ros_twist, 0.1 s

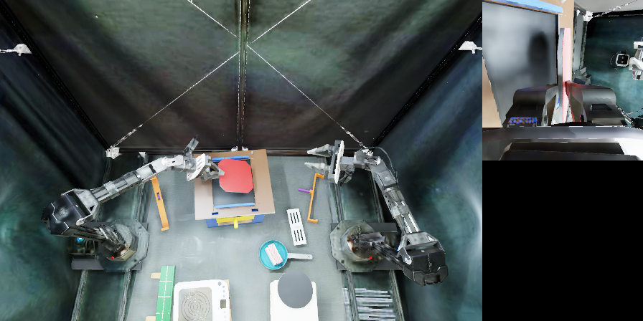R 251 -243 306, 28 86 -42, 95 -31 -1, 40. L 217 72 236, 9 -86 -50, 5 -50 87, 5. Camera -223 18 1238, 45 -2 -90, 0 -100 2

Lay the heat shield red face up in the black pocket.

right_twist: {linear: {x: 0.000, y: 0.000, z: 0.000}, angular: {x: 0.00, y: 0.00, z: 0.00}}
right_gripper: {position: 0.040}
left_twist: {linear: {x: 0.004, y: 0.003, z: -0.072}, angular: {x: 0.00, y: 0.00, z: 0.00}}
left_gripper: {position: 0.000}
